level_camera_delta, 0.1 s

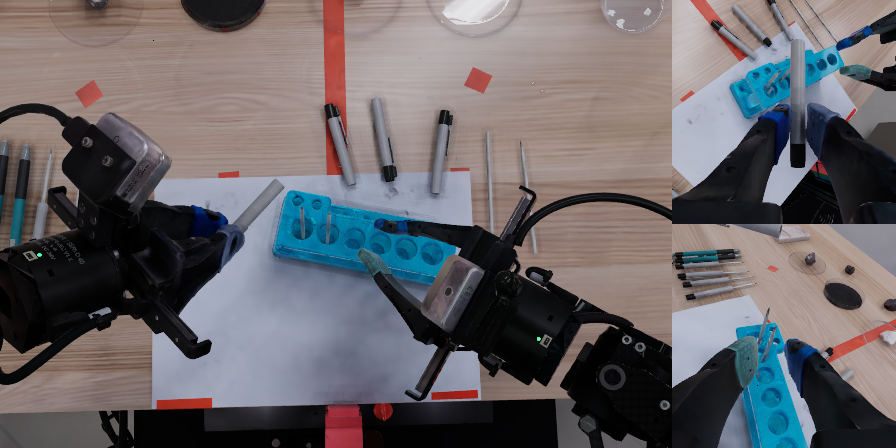R 31 557 62, -81 29 51, 48 -17 86, 17. L -72 515 63, 70 64 32, 67 -42 -61, 9. Camera 698, 0 99 13, 100 0 0

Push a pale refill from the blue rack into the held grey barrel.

R499516496489511507499 L500500500500500500491
